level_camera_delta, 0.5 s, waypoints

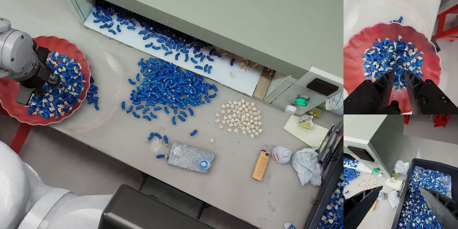R 401 671 89, 10 83 55, 98 0 -18, 82. L -327 848 253, 0 100 0, -30 0 -95, 20. Camera 914, 0 98 21, 100 0 0

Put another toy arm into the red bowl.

L546464479500479500502
